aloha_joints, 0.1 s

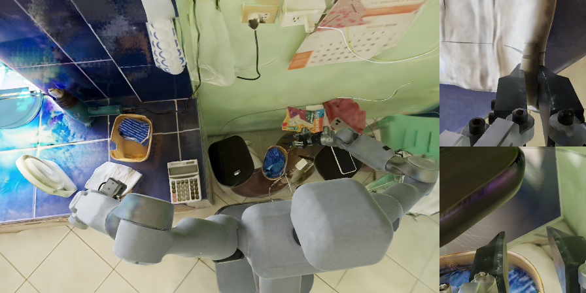R joints -27 33 -49 73 50 15 -40, 414 -156 170, 20 83 -53, 94 -32 -14, 29. L joints 70 65 36 -113 -77 -17 30, 178 603 481, 15 8 -99, -62 -76 -16, 9. Camera 63 222 1569, 25 -3 -97, -12 -99 0
[1.225, 1.141, 0.620, -1.966, -1.344, -0.301, 0.520, 0.10, -0.467, 0.572, -0.851, 1.279, 0.870, 0.270, -0.705, 0.33]

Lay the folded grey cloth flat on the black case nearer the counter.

[1.200, 1.167, 0.613, -1.945, -1.356, -0.301, 0.563, 0.00, -0.467, 0.572, -0.851, 1.279, 0.870, 0.270, -0.705, 0.34]
